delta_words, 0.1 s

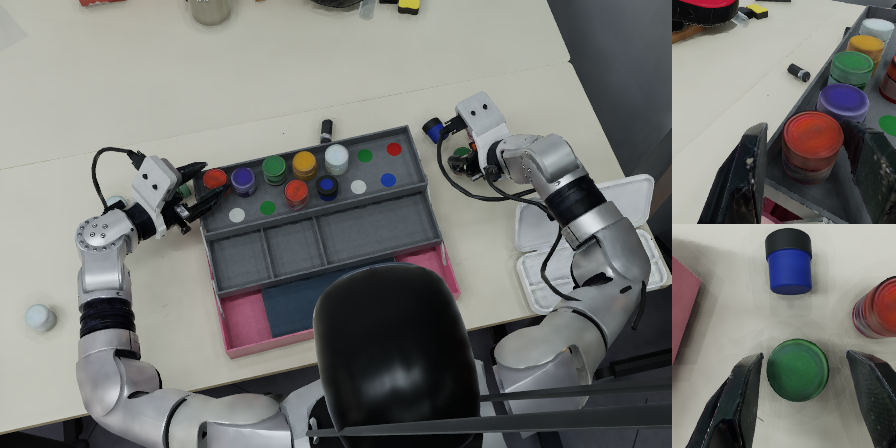R 197 917 494, -30 82 49, 85 0 53, 47. L -172 843 417, 72 25 65, 67 -1 -74, 42. Camera 950, 0 92 38, 100 0 0

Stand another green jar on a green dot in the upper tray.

R left 2 down 4 near 3 tipnear 1 ccw 1 close 1 L down 4 near 2 tipnear 1 close 1
